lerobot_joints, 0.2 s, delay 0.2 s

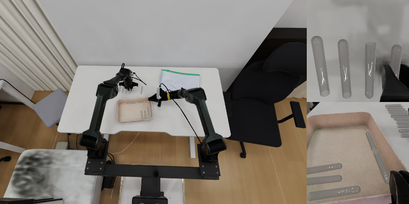R joints 17 162 -97 -84 -65 29, 392 35 54, -2 94 -35, 100 1 -1, 4. L joints -13 157 -122 2 54 -12, 499 203 13, 3 -1 -100, -2 -100 1, 12. Camera -187 -24 1106, 47 3 -88, 4 -100 -1
{"right_j1.pos": 17.3, "right_j2.pos": 162.4, "right_j3.pos": -96.7, "right_j4.pos": -84.4, "right_j5.pos": -65.1, "right_j6.pos": 28.6, "right_grip.pos": 4, "left_j1.pos": -13.1, "left_j2.pos": 156.5, "left_j3.pos": -122.0, "left_j4.pos": 2.2, "left_j5.pos": 54.0, "left_j6.pos": -12.2, "left_grip.pos": 12}

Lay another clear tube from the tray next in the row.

{"right_j1.pos": 17.4, "right_j2.pos": 162.5, "right_j3.pos": -96.2, "right_j4.pos": -84.8, "right_j5.pos": -63.7, "right_j6.pos": 28.7, "right_grip.pos": 3, "left_j1.pos": -12.7, "left_j2.pos": 155.9, "left_j3.pos": -120.7, "left_j4.pos": 3.0, "left_j5.pos": 52.9, "left_j6.pos": -12.6, "left_grip.pos": 0}
